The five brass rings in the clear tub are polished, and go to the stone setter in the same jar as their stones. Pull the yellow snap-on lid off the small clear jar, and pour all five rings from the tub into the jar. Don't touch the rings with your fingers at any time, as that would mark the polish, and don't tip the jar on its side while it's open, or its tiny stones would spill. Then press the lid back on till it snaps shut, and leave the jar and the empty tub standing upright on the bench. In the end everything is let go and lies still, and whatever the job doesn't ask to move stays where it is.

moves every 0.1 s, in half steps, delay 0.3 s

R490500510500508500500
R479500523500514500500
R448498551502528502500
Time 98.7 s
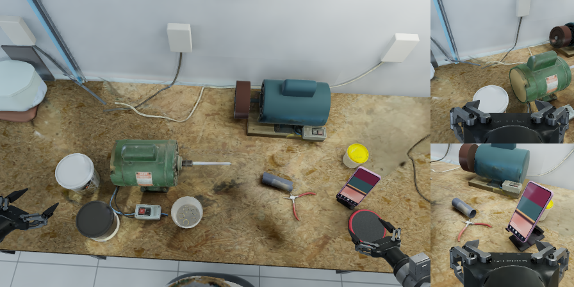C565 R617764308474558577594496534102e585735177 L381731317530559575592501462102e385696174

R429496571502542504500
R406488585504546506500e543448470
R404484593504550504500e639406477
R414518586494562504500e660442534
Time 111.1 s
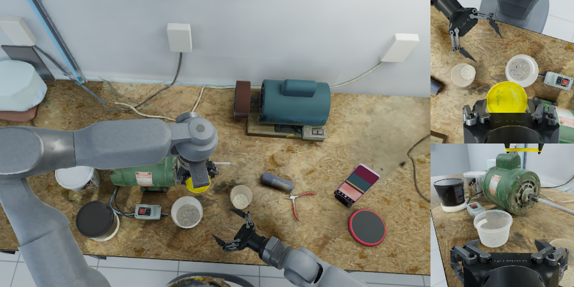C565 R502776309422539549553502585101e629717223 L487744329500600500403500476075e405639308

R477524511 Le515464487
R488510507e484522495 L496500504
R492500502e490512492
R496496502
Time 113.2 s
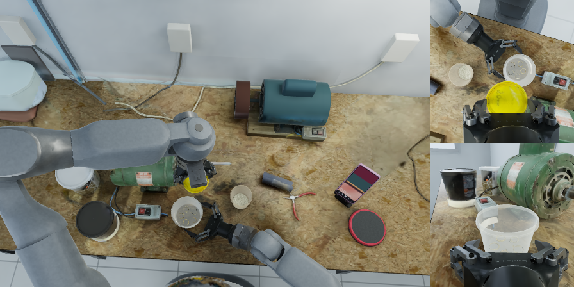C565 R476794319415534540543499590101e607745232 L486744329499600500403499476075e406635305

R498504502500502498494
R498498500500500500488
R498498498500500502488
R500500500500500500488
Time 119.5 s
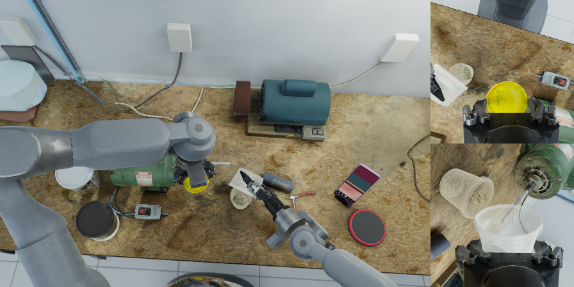C565 R526765345449533580441419496091e632713232 L486744329499600500403499476075e406635305

hold
R498500496e496508492
Re496508492
hold
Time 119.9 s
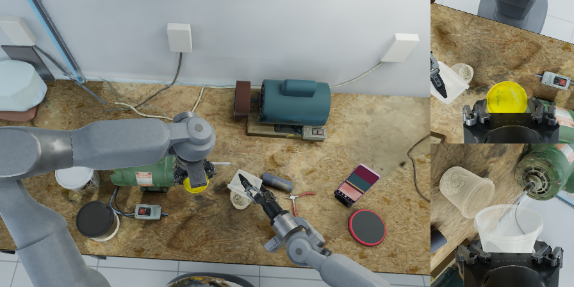C565 R525764343450529581439421491091e631713231 L486744329499600500403499476075e406635305

hold
hold
hold
hold
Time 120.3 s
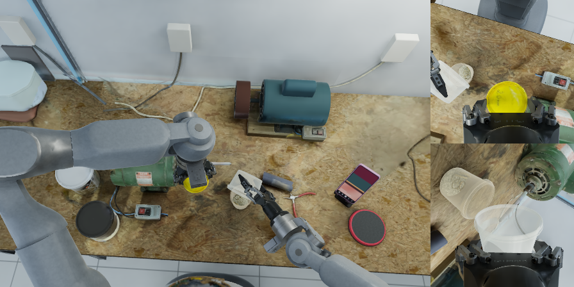C565 R525764343450529581439421491091e631714230 L486744329499600500403499476075e406635305

R504500502492500504500
R510498502484500509500
R524492505469500516500
R530490505453500524500 Le508480492
R536486498449504526500 Le510476490
R535492486447506529500
R533502468445510531500
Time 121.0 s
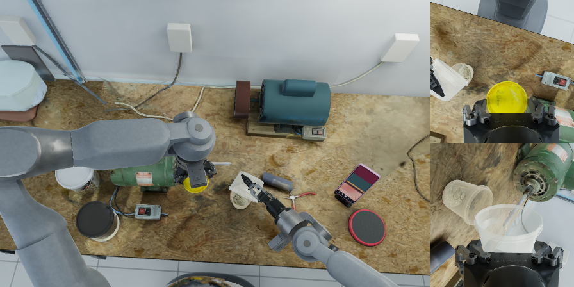C565 R527765342446540574449415509091e633709231 L486744329499600500403499476075e407634305

R532508458445514531500
R528512451445512533500
R528518449445512533500 Le510480490
R526526449445514533500 Le510478490
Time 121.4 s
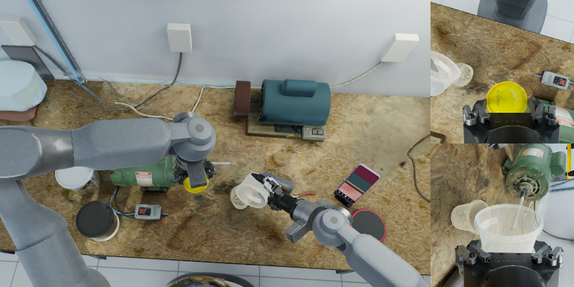C565 R532764336438554557472417548091e637698230 L486744329499600500403499476075e408632304

R517532445446514535500
R507542440448514539500 L512510499
R499550438448516541500 L526518499
R491558434448516541500e491542484 L556540499
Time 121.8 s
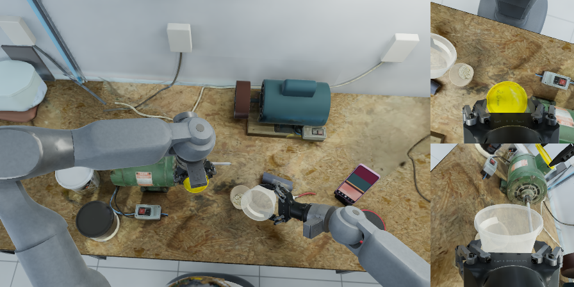C565 R535767325427555540497439579091e638690228 L486744329499600500403499476075e410630304

R487560435450516540500e487556481 L578556504
R489560446458514536500 L592566504
R494560458467512528500 L596568507
R497558478481508513500 L594568506
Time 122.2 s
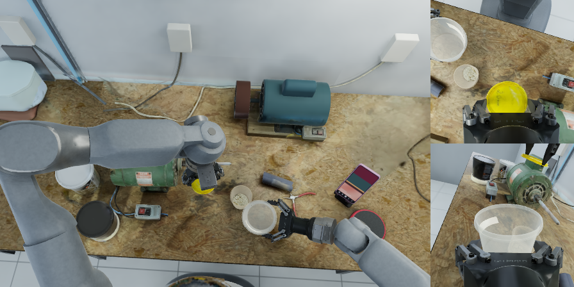C565 R533777311413541528522481596091e637696226 L496751329499600500403499477075e420633309

R500558490492502504500 L588566508e574576539
R500550500 L568558509e550578534
R500546502 L552554504
R502532502 L532536504
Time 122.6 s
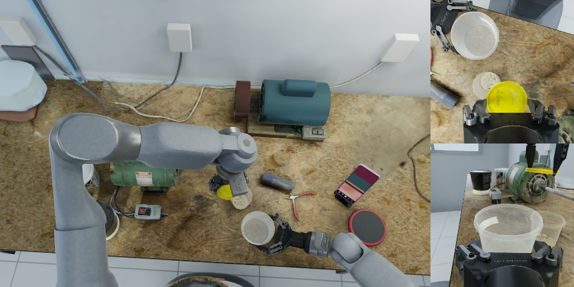C565 R532787305410534526528499596091e634705224 L513764330499600500403499477075e436641317

R502520502 L520524505e508540510
R502510504 L506512506e496530508
R500504502 L504504500
L502498504
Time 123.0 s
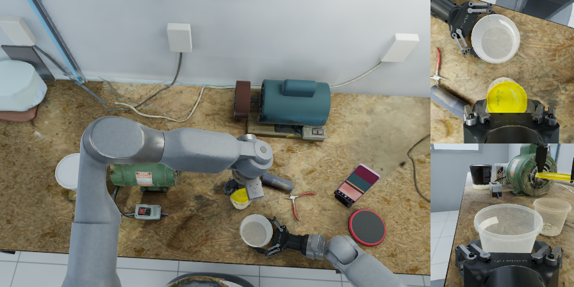C565 R532795305410534526528500596091e632712224 L523773330499600500403499477075e444653322

hold
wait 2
R502500500500502498514 L502512502
R504500500500502498508 L502524500
R518494493500500500508 L502542498e496548510
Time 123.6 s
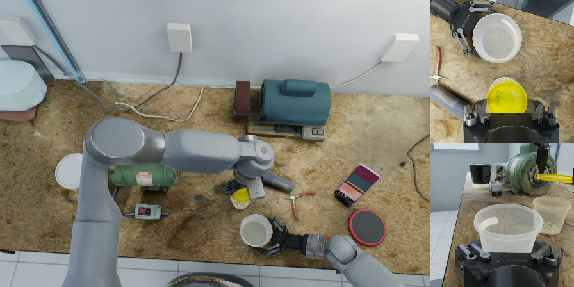C565 R532795305410534526528500596091e631713224 L523774330499600499403499476075e444657323

R532488490 L502554498e496562510
R547484488 L502542494
R553480485 L502522500
R563466481 L500516502
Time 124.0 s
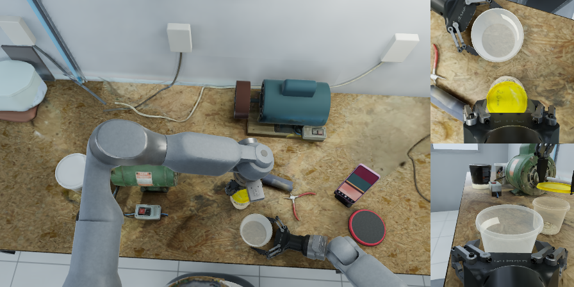C565 R534794304410534527528499596100e632710224 L524780331499600500403499477075e444662324

R569454479 L500520498e494526502
R563454481 L500516498e492528502
R553458481e512426503 L500516498
R535470486 L498512498
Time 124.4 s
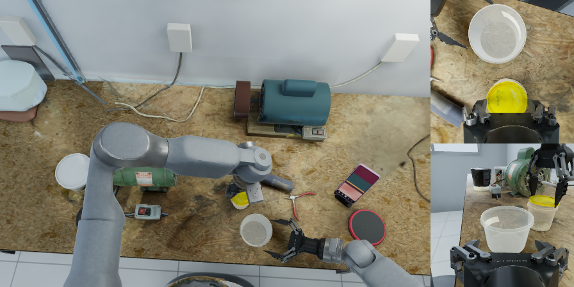C565 R545788301410533528529499596101e636699224 L524785331499600500403499477075e444667324

R524482491 L500508498
R510492494 L500500498
L498492498500502498490
L498486498
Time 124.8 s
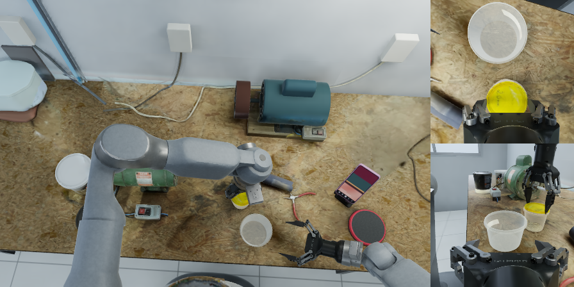C565 R555781298410534527529499596101e638686224 L524786331499600500403499476075e444670325

L500480500
L504484498
L502492498
L500496498
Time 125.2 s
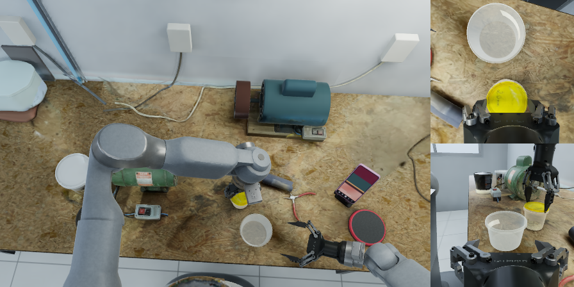C565 R556781298410534527529499596101e639684225 L524784331500600500403500477075e443669325

hold
hold
hold
hold
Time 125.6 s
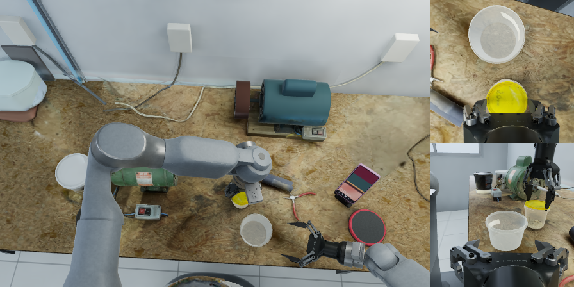C565 R556780298410534527529499596101e639684225 L524783331500600500403500477075e442668325

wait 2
L500506500
L500512500
L500516500
L498520500
L500512500500500500514
L500508500500500502505
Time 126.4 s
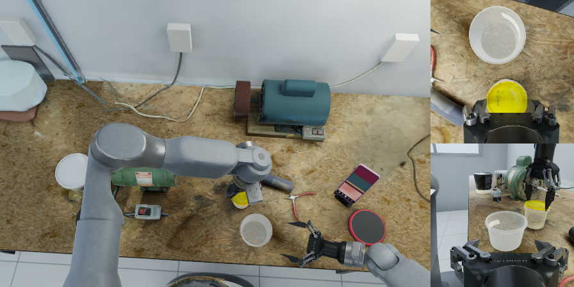C565 R556780298410534527529499596101e639684225 L524784330500600500403500477075e442669325

L500496500502500502518
L500488498500500500513
L498460500500500500515e488484499
L496436502500500500508
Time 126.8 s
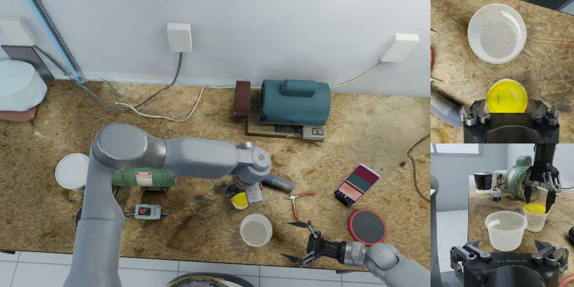C565 R556780298410534527529499596101e639684225 L524785331500600500403500477083e443669325

L482420499502500498506
L462420498
L454430496
L458442494
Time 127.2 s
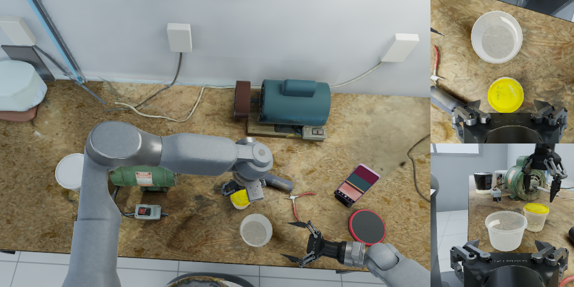C565 R556780298410534527529499596101e639684225 L523775330500600500403500477099e440665324

L470462493
L482476497e489464488
L492490496e502474494
L494498502
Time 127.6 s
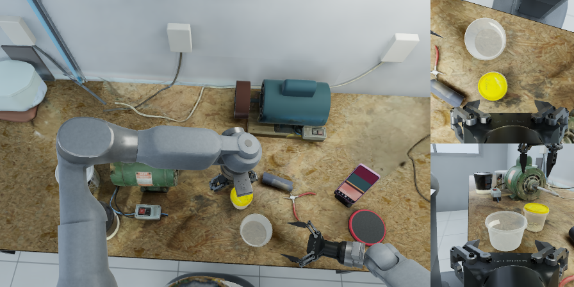C565 R556780298410534527529499596101e639684225 L514761330500600501403501476101e429656321

L498506498
L498506500
L498504500
L498504500
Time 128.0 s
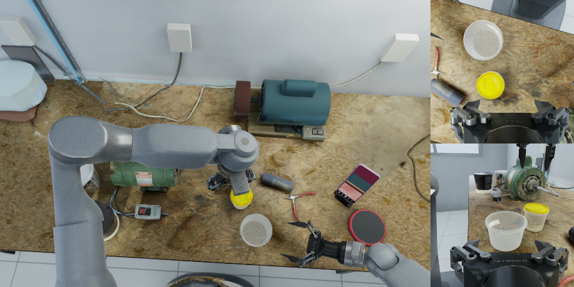C565 R556780298410534527529499596101e639684225 L513759330501600501403501477101e428652320

L498504500
hold
hold
hold
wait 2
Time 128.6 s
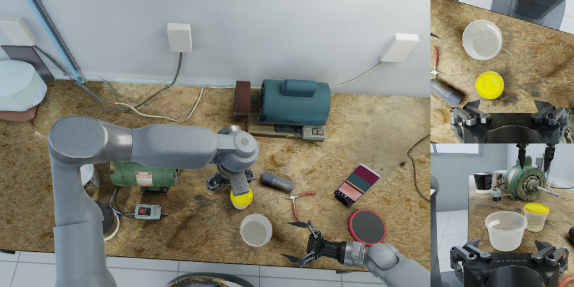C565 R556780298410534527529499596101e639684225 L513759330500600500403500477101e428652320

hold
hold
hold
hold
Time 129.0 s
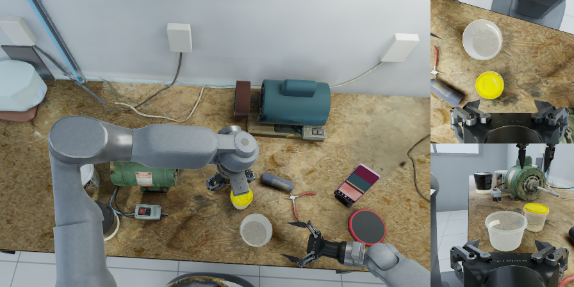C565 R556780298410534527529499596101e639684225 L513759330500600501403500477101e428652320

hold
hold
hold
hold
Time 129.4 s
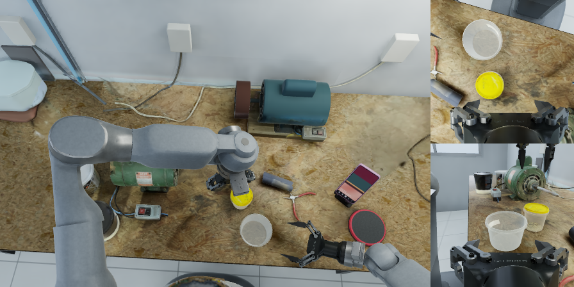C565 R556780298410534527529499596101e639684225 L512759330500600501403500477101e428653320

hold
hold
hold
hold
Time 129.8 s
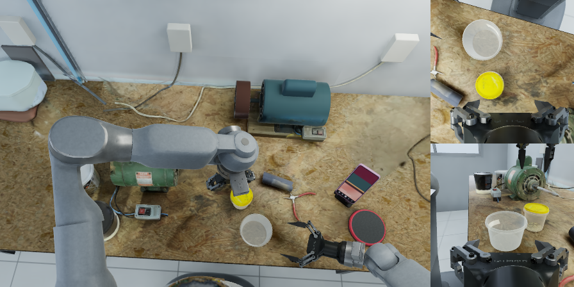C565 R556780298410534527529499596101e639684225 L512759330500600501403500477101e428653320

done
